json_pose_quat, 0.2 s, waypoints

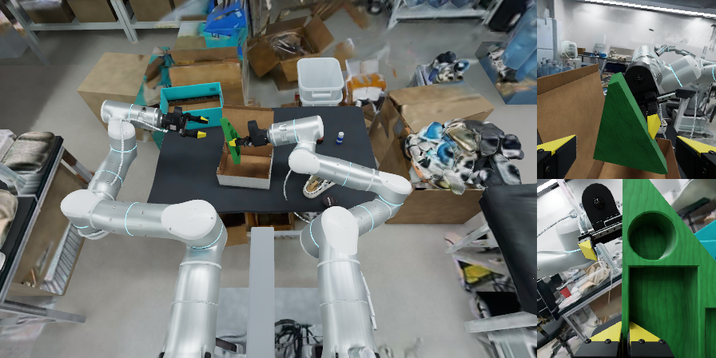R 728 179 234, 2 96 -26, 86 -15 -48, 5. L 771 300 293, 0 -96 -29, -99 -4 12, 85. Camera -117 -18 1266, 53 2 -85, 0 -100 -2
{"right": {"position": [0.728, 0.179, 0.234], "rotation": [0.522, -0.693, -0.388, -0.310], "gripper": 0.005}, "left": {"position": [0.771, 0.300, 0.293], "rotation": [0.447, 0.601, -0.531, 0.397], "gripper": 0.085}}

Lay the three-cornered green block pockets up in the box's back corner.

{"right": {"position": [0.726, 0.174, 0.225], "rotation": [0.486, -0.728, -0.398, -0.276], "gripper": 0.000}, "left": {"position": [0.766, 0.308, 0.286], "rotation": [0.409, 0.631, -0.554, 0.357]}}
